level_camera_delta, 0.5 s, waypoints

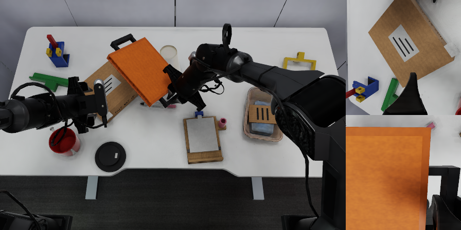R -5 686 339, -40 91 1, 65 30 -69, 11. L -240 684 324, 12 87 49, 15 47 -87, 61. Camera 857, -1 92 39, 100 1 0

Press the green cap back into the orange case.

R484482535514514497489 L446532527494463478501
